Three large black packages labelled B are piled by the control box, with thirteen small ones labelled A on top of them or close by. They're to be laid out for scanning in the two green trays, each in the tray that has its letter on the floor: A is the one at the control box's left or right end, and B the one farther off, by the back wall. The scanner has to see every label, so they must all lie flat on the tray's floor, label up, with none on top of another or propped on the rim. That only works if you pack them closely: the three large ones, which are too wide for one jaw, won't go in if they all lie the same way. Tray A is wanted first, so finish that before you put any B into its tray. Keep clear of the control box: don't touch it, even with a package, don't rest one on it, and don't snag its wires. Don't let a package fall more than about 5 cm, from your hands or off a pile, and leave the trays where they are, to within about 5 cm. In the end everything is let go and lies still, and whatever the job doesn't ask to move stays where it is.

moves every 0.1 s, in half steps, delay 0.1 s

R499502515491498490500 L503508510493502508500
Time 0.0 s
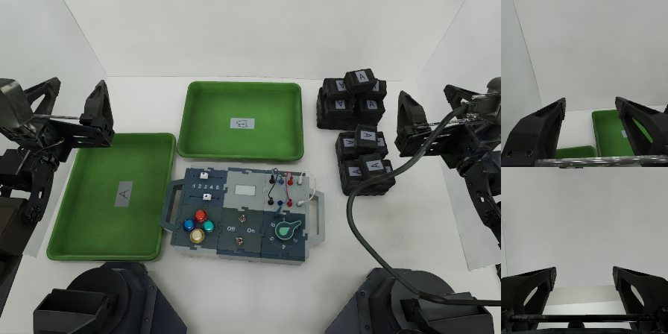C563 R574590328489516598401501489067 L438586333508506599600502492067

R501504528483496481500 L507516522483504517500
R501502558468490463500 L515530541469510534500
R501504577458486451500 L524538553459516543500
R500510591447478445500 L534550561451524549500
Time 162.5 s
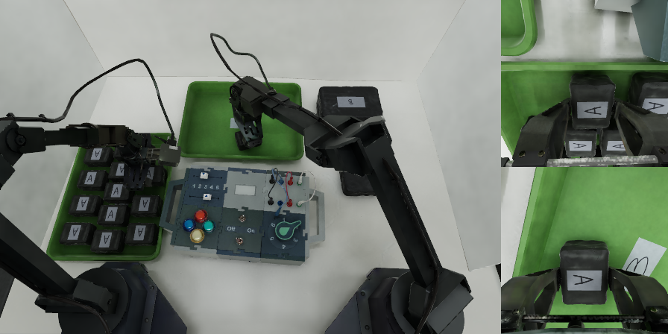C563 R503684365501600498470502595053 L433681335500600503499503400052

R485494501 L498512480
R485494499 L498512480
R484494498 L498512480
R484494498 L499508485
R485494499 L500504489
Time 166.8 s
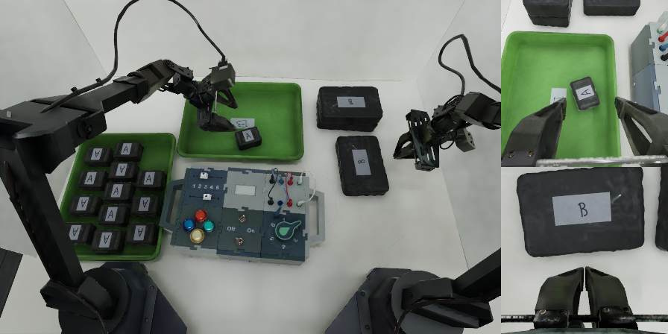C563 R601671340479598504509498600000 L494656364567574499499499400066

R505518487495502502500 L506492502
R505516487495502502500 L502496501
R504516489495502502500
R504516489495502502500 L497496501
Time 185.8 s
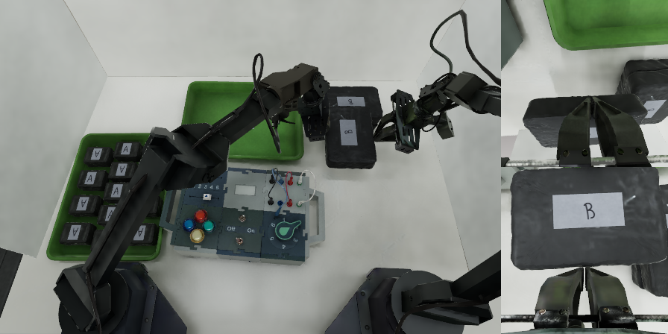C563 R580660351465593507516499599000 L548662359535594496513500599000

R316488567506490506500 L483454494498520487500
R309488556506492506500 L481456489498522487500
R305486548506492506500 L479458486500522487500
R301486536509492505500 L476460479500522487500
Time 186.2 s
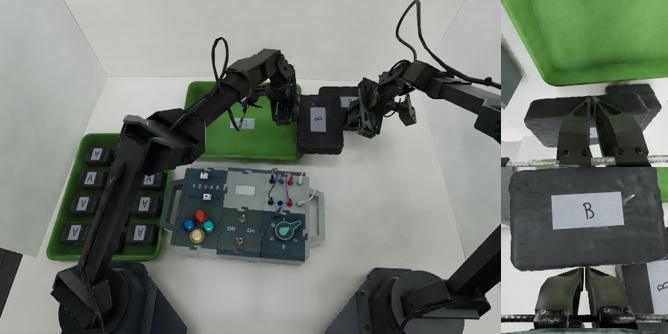C563 R562662361465593508519499598000 L529663370534594494517501599000

R297486528509492505500 L475464474500522489500
R296484520508494507500 L475466474500520487500
R294484514508494507500 L474468476500520487500
R290480511510492508500 L474472478500520487500
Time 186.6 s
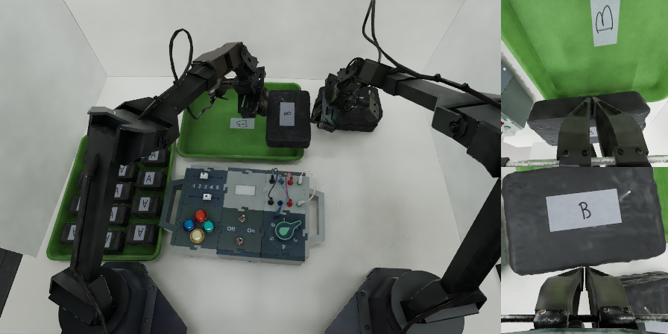C563 R542664367467594510524499597000 L509664374533594491521501598000

R287478508510492508500 L472474482500520489500
R287476504509492510500 L474476484498520489500
R286474501511490510500 L475476487498520489500
R289474496511490510500 L481478487498518489500
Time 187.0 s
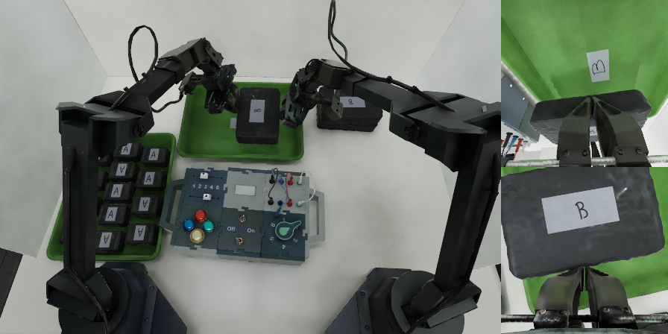C563 R521667372467594512528498596000 L489666379533594490525502597000

R293472491511490510500 L486480486500518489500
R303476486509488510500 L496490486500518489500
R310482480509486512500 L505498487500518489500
R327494473509486512500 L522516485497516490500
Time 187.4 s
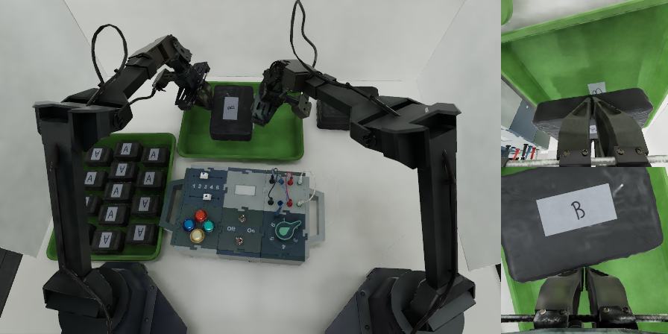C563 R504670376468594514530496595000 L472667383534594490528500596000

R339502469509486512500 L536532481494516492500
R359504467509486512500 L555544477494514492500
R372504466509486512500 L567544477496514492500
R383496465509486512500 L577544474496514492500
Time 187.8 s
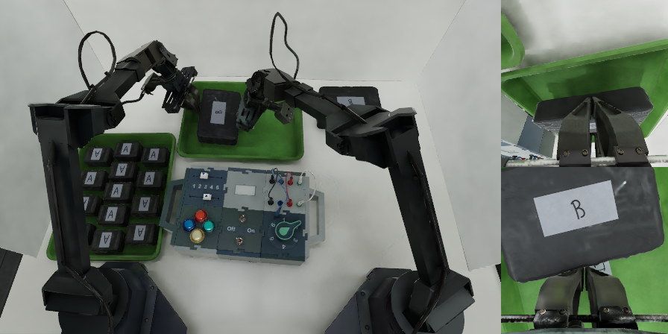C563 R498678377468594513530497595000 L465673384534593489528501596000

R388492463509486512500 L582544472496514492500
R390482463511486512500 L582534472496514492500
R389472465511486512500 L583526470494514492500
R394470463509486512500 L587514469494514492500
